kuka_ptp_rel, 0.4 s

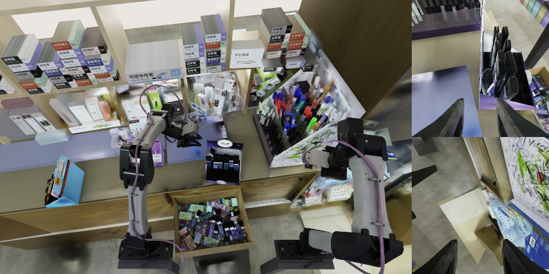R joints -11 75 89 -92 0 -86, 222 -351 283, 21 -4 -98, 95 -24 21, 40. L joints -9 128 109 -66 59 84, 421 101 171, -9 -85 -52, -100 10 1, 30. Camera -133 43 1016, 56 3 -83, 0 -100 -3

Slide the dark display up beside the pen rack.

R: GRIP(40.0)
L: PTP_REL {A1 -2.39, A2 0.39, A3 -2.10, A4 6.74, A5 -0.37, A6 -4.82}
L: GRIP(30.3)
